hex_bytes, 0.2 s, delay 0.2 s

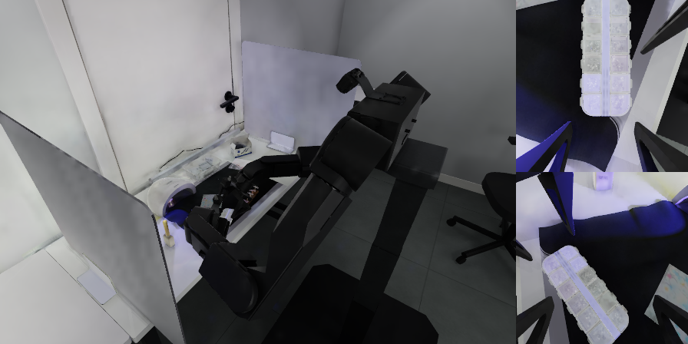R -121 714 803, -61 68 -39, -60 -8 79, 99. L -146 736 694, 11 88 46, 97 1 -24, 62. Camera 760, 0 56 83, 100 0 0

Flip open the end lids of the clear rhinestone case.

7E77E281679F82C8700018157FF82D800800800606
